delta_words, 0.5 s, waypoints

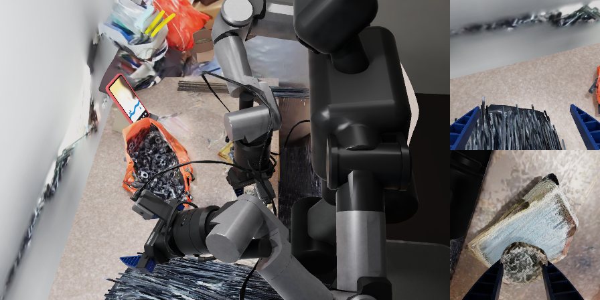R 53 1076 806, 0 100 -1, -93 0 -36, 41. L -194 898 560, -76 58 29, 34 -2 94, 102. Camera 1133, -1 74 67, 100 1 0

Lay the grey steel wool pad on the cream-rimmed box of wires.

R left 1 down 14 near 2 cw 1 close 2
